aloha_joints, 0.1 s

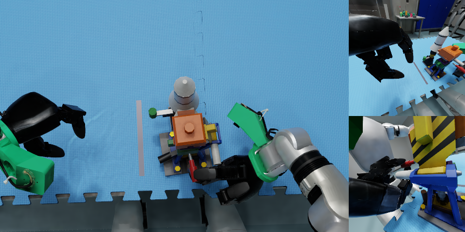R joints -46 -38 53 34 92 77 12, 228 -21 134, -15 93 33, 3 34 -94, 13, tips -2 73 132, -2 94 130, -43 38 56. L joints -53 69 -56 43 -21 -55 -29, 300 201 191, -17 -32 -93, -61 78 -16, 35, tips 10 -65 134, 8 -104 135, -37 -38 67. Camera 79 29 1040, 29 -2 -96, -7 -100 0
[-0.929, 1.201, -0.979, 0.755, -0.368, -0.954, -0.508, 0.33, 0.010, -0.065, 0.134, 0.008, -0.104, 0.135, -0.037, -0.038, 0.067, -0.809, -0.658, 0.927, 0.597, 1.598, 1.352, 0.201, 0.12, -0.002, 0.073, 0.132, -0.002, 0.094, 0.130, -0.043, 0.038, 0.056]

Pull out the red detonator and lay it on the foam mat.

[-0.929, 1.201, -0.979, 0.755, -0.368, -0.954, -0.508, 0.39, 0.010, -0.065, 0.134, 0.008, -0.104, 0.135, -0.037, -0.038, 0.067, -0.766, -0.681, 0.902, 0.530, 1.654, 1.356, 0.133, 0.00, -0.002, 0.073, 0.132, -0.002, 0.094, 0.130, -0.043, 0.038, 0.056]
